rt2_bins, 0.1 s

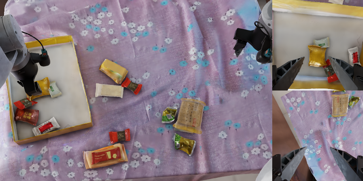R 294 -444 157, 0 0 -100, 71 71 0, 66. L 538 130 55, 0 -1 -100, -100 9 0, 68. Camera 100 2 825, 34 -17 -93, -44 -90 0

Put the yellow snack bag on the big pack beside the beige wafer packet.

0 128 128 128 128 128 128 53 128 128 125 128 128 128 41
